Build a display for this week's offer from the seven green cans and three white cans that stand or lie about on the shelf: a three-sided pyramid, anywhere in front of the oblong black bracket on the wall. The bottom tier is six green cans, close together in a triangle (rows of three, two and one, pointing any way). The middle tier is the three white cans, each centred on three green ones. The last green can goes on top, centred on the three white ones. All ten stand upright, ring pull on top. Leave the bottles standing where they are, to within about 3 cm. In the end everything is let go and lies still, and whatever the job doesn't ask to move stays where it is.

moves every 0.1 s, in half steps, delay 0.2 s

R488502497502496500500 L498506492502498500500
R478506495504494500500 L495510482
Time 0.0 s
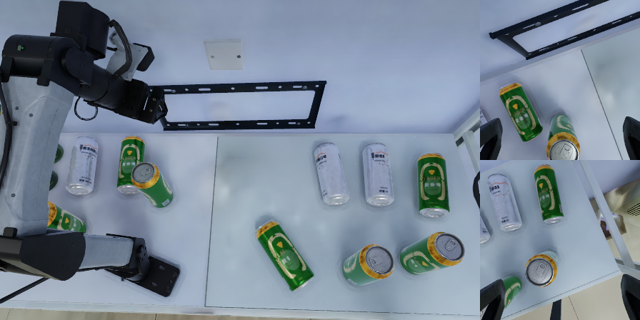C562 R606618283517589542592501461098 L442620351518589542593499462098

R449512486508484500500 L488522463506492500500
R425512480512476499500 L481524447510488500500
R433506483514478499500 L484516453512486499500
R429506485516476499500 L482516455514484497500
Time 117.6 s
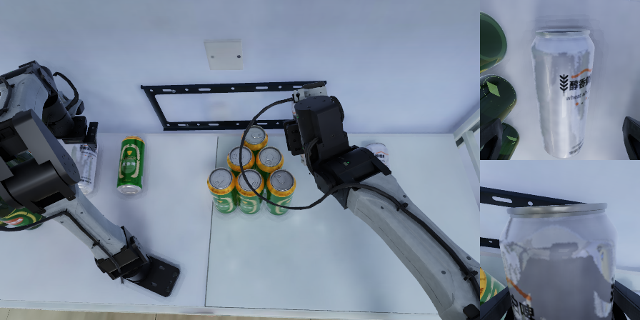C562 R530636350506556583598481505066 L379669356483598498598518509098

R486322501563506517490
R488326501561504519490
R492334502557504519490
R500344502553506519490
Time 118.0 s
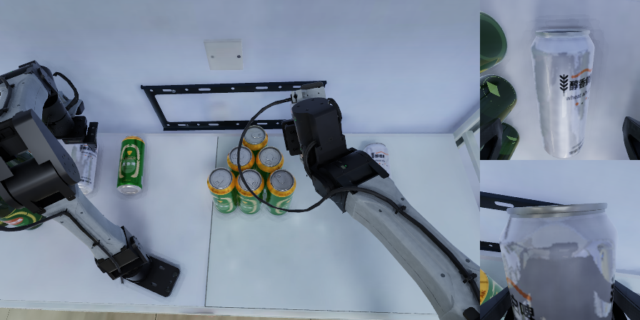C562 R529634350507552585598480505066 L379669356483598498598518509098

R502352502549506518490
R502354500547504518490
R500354500547504518490
R500354500547504518490
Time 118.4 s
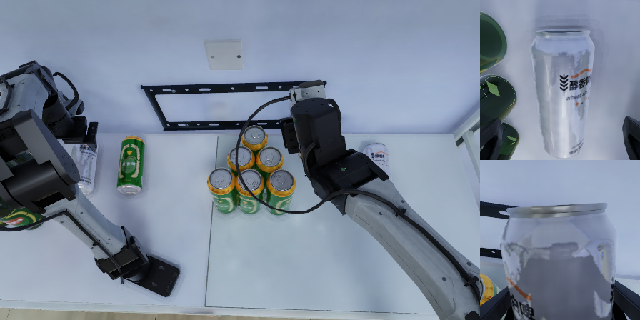C562 R528632350507549587598481504066 L379669356483598498598518509098

R500354500547504518490
R500354500547504518490
R500354500547504518490
R482330493561504521490
R480348495557504521490
R466352492563504523490
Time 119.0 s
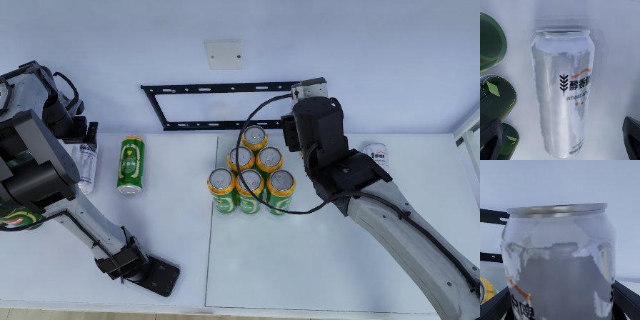C562 R529627350507545589598481502066 L379669356483598498598518509098

R455374490561504523490
R449384486563506525490
R447390485561504525490
R453386484563502529490
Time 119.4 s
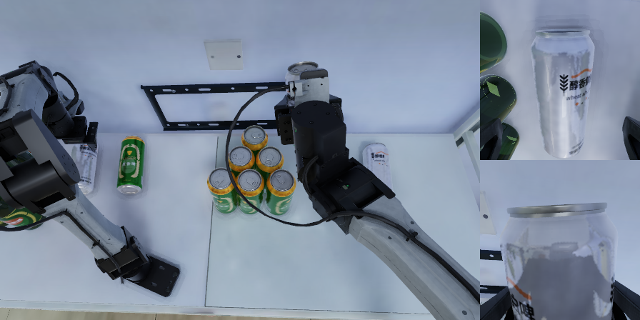C562 R523612347506525597599487497066 L379669356483598498598518509098

R463390486559504529490
R469402487555504529490
R467420490549502528490
R464440492545498524490
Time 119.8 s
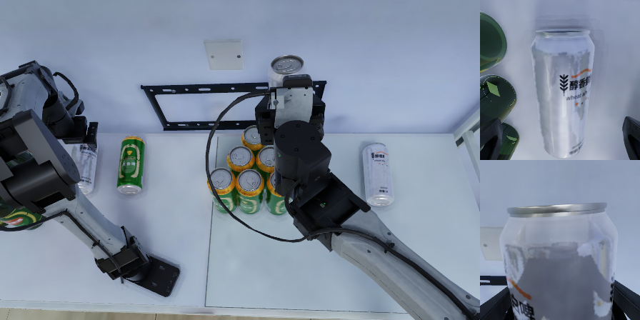C562 R515603344506505600600493494066 L379669356483598498598518509098

R460464494539496520490
R458480496533494516490
R456490496531494515490
R458492496531492515490
